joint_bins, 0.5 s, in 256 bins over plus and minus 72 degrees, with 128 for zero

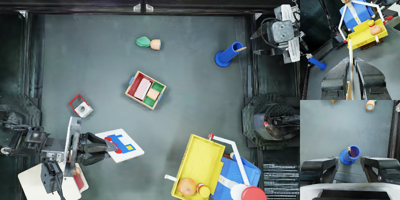R joints -86 -23 34 32 76 -107, 232 -342 196, 2 51 -86, 97 21 15, 36. L joints -13 -29 49 -39 -9 69, -69 76 275, -15 -96 -24, -82 26 -51, 5. Camera -7 3 835, 11 -4 -99, -1 -100 4

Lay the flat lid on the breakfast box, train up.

128 128 128 128 128 128 139 125 157 127 117 90 148 0
